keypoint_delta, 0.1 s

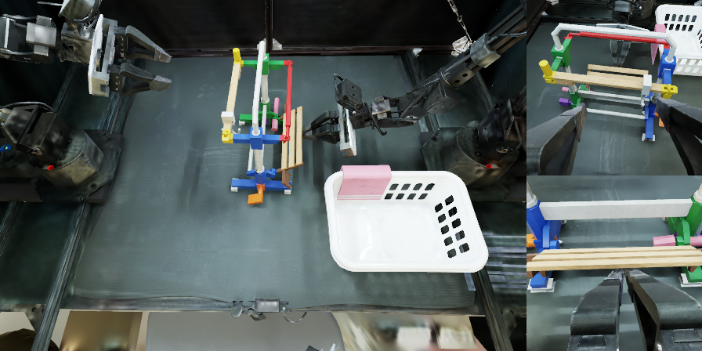R 87 592 447, -91 40 6, 6 -1 100, 0. L -179 379 429, 92 36 12, 14 -4 -99, 59. Camera 674, -2 87 50, 100 2 0

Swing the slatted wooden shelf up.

R476479501498496498498496498 L500500500501500495500500504
